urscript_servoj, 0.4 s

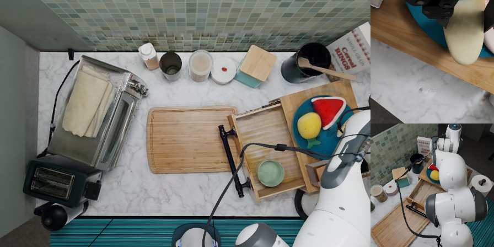R joints -34 36 -19 -78 13 125 -4, 532 -585 214, 17 -20 -97, 76 64 0, 38. Camera 496 34 1071, 4 1 -100, 0 -100 -1
servoj([-0.5871, 0.6245, -0.3375, -1.3602, 0.2257, 2.1870, -0.0689])
rq_move(147)

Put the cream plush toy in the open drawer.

servoj([-0.5055, 0.4792, -0.3675, -1.5931, 0.1805, 2.2722, 0.0104])
rq_move(254)
